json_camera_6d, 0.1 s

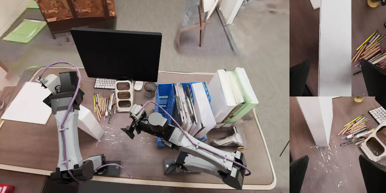R -87 122 747, -88 -26 39, 44 -76 48, 87. L -373 27 727, -69 -2 72, 50 -73 46, 87. Camera 976, 0 -54 -84
{"right": {"position": [-0.087, 0.122, 0.747], "rotation": [-0.172, -0.599, -0.782, 0.436, -0.758, 0.485], "gripper": 0.087}, "left": {"position": [-0.373, 0.027, 0.727], "rotation": [-0.521, -0.681, -0.514, 0.502, -0.732, 0.461], "gripper": 0.087}}

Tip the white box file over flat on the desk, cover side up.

{"right": {"position": [-0.087, 0.122, 0.747], "rotation": [-0.171, -0.601, -0.781, 0.437, -0.757, 0.487], "gripper": 0.087}, "left": {"position": [-0.377, 0.033, 0.739], "rotation": [-0.498, -0.693, -0.522, 0.509, -0.720, 0.470], "gripper": 0.087}}
